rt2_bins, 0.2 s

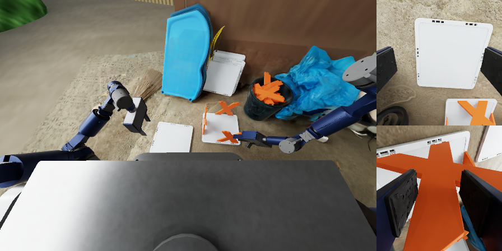R 424 -321 169, 40 47 -79, 10 83 55, 41. L 449 244 275, 0 -5 -100, 100 -9 1, 86. Base. Camera 119 -2 903, 47 0 -88, 0 -100 0

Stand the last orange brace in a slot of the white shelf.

0 129 131 127 127 127 130 255 128 128 128 128 128 128 0 128 128 128
